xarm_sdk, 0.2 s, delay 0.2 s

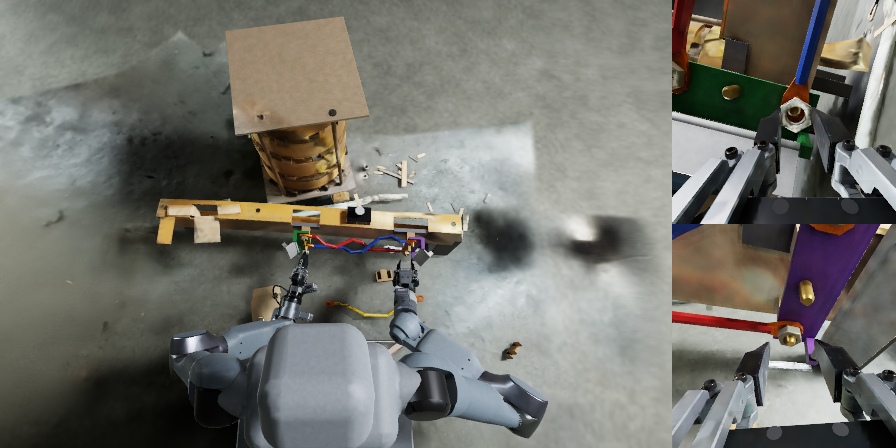R 395 -306 260, 85 -19 -49, -6 -96 26, 39. L 439 75 221, 96 -26 7, 0 -27 -96, 25. Camera 57 -22 1546, 36 -2 -93, -2 -100 1
right.set_servo_cartesian([394.6, -306.4, 259.9, 152.3, -56.5, 19.9])
right.set_gripper_position(328)
left.set_servo_cartesian([439.2, 74.9, 220.5, -85.8, -14.9, -106.3])
left.set_gripper_position(206)

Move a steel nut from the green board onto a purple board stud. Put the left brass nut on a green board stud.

right.set_servo_cartesian([394.9, -306.5, 260.0, 152.4, -56.4, 19.8])
right.set_gripper_position(332)
left.set_servo_cartesian([451.5, 74.0, 220.4, -85.2, -14.8, -107.0])
left.set_gripper_position(92)
